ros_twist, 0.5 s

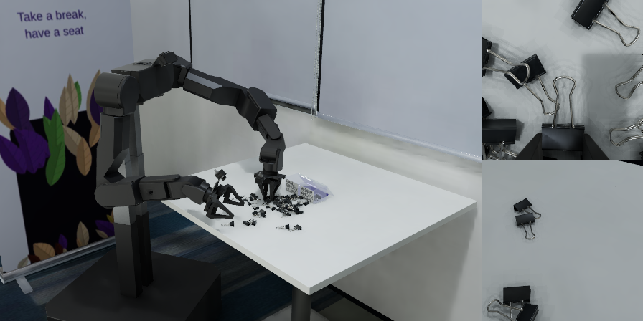R 447 -230 69, 94 0 -34, 0 -100 0, 99. L 488 2 18, -1 -14 -99, -99 12 -1, 23. Camera 987 -1670 802, -32 88 -34, 94 34 0

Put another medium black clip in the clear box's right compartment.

right_twist: {linear: {x: 0.000, y: 0.000, z: 0.000}, angular: {x: 0.00, y: 0.00, z: 0.00}}
right_gripper: {position: 0.099}
left_twist: {linear: {x: -0.002, y: 0.011, z: 0.118}, angular: {x: 0.01, y: 0.01, z: 0.00}}
left_gripper: {position: 0.019}
